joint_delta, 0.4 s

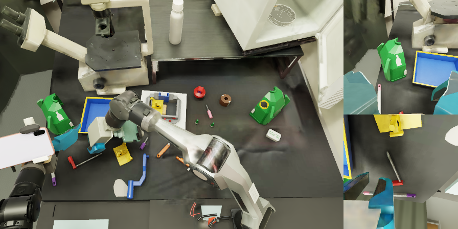R joints 51 127 -117 21 66 -101, 298 212 69, -6 46 -89, -98 -18 -3, 18. L joints 5 43 -34 10 24 130, 325 307 177, 88 7 -48, 7 -100 -1, 0. Camera -2 10 846, 45 -10 -89, -12 -99 5

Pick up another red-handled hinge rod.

R517535487530490429501 L560570433480533513500
